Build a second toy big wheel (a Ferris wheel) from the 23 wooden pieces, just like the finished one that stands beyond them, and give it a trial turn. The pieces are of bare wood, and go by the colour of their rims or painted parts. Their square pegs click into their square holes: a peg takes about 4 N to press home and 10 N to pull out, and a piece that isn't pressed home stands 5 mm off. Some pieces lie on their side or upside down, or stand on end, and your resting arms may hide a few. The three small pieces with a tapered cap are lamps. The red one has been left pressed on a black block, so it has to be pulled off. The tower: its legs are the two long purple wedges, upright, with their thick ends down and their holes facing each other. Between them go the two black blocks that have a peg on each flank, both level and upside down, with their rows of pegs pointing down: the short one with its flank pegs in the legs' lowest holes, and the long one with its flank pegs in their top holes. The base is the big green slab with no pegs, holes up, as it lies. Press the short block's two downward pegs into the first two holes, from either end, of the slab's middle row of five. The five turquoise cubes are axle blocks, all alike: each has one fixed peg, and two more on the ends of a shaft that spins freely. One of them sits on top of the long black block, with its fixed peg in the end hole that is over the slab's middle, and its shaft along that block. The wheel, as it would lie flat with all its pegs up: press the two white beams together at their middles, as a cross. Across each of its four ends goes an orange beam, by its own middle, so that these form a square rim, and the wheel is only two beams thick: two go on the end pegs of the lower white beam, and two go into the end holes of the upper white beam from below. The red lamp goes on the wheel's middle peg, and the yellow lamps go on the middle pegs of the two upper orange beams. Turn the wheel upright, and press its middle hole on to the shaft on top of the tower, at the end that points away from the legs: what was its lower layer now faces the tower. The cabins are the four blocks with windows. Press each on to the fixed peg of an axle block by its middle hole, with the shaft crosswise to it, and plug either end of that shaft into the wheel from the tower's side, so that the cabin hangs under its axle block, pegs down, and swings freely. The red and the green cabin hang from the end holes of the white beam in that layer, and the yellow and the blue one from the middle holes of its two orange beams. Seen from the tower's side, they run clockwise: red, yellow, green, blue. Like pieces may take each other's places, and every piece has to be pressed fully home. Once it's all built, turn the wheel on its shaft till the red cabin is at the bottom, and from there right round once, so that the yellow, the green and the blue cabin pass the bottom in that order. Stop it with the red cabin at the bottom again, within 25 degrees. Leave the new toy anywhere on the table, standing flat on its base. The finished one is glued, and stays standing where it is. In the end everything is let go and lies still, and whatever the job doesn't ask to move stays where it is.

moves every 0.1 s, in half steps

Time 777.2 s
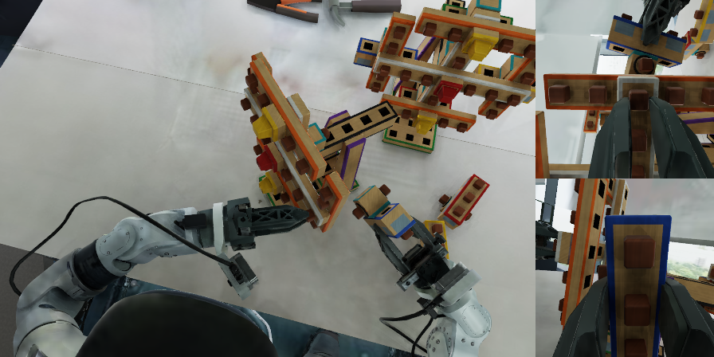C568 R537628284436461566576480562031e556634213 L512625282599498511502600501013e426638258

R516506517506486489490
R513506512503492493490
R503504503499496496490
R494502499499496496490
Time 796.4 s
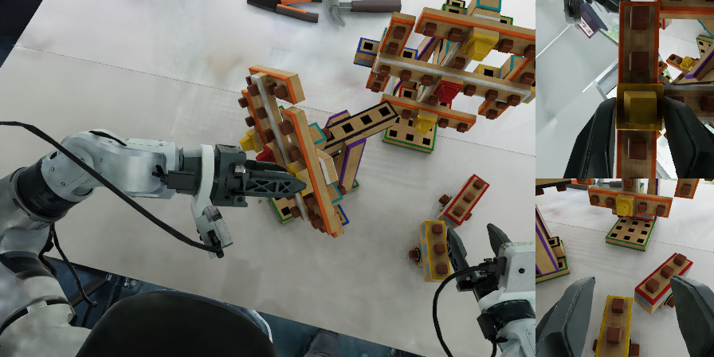C568 R571638283494531595600500507055e565600201 L508609287594534505471572563031e425609274

hold
hold
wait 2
L503510493514500507490
L508520488527500512490
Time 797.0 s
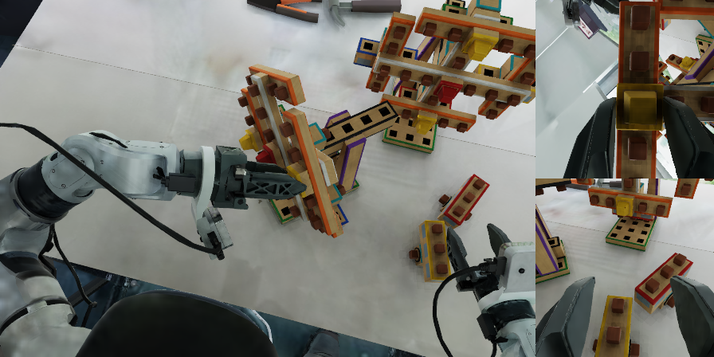C568 R571638283494531595600500507055e565600201 L508610287593536506469569566031e426609274

L509528486537498518490
L511532483539498518490
L509532486539498518490
L508534488539498518490
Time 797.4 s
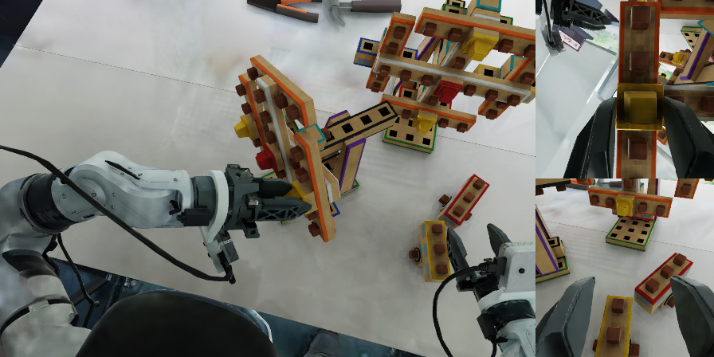C568 R571638283494531595600500507055e565600201 L510614284589543515463550578031e427609275

L506534490539498520490
L507534492539500520490
L505534495536500517490
L503530497532500515490
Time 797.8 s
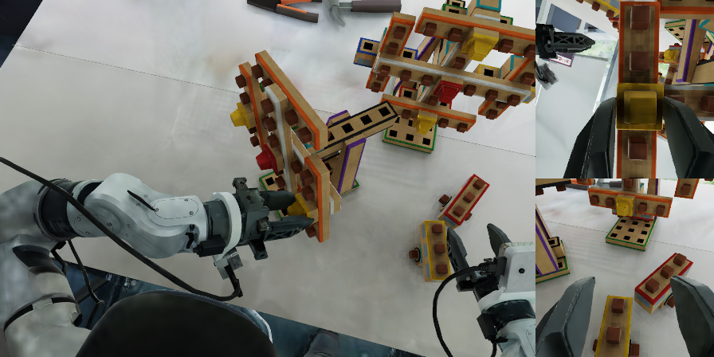C568 R571638283494531595600500507055e565600201 L511621282584548526458524588031e429610277

L502526500527498512490
L500516500516498509490
L500514502514500507490
L500516502516500507490
